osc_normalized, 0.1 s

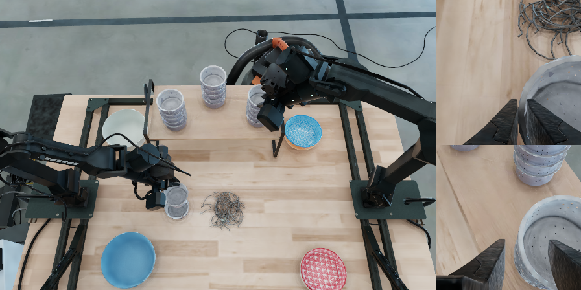R 185 -104 297, 30 56 -77, 89 -46 1, 27. L 31 149 89, 2 -65 -76, -100 -3 0, 6. Camera -298 4 1022, 44 2 -90, 0 -100 -2

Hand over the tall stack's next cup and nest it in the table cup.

[0.009, 0.022, -0.044, 0.000, 0.000, 0.000, 0.30, -0.042, 0.000, -0.020, 0.000, 0.000, 0.000, 1.00]
